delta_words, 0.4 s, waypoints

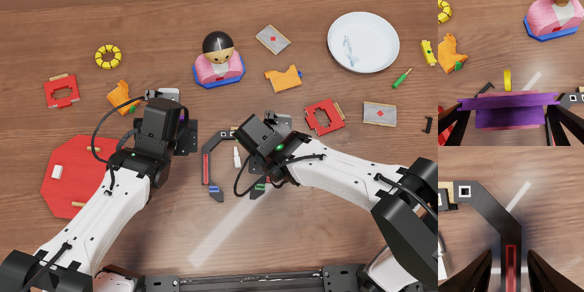R 104 827 257, 4 94 34, 99 -1 -10, 38. L -119 746 306, 2 76 65, 100 1 -4, 80. Camera 850, -2 94 33, 100 2 0

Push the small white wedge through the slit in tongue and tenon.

R right 1 down 3 away 1 tipaway 0 close 1 L right 0 tipaway 0 close 40
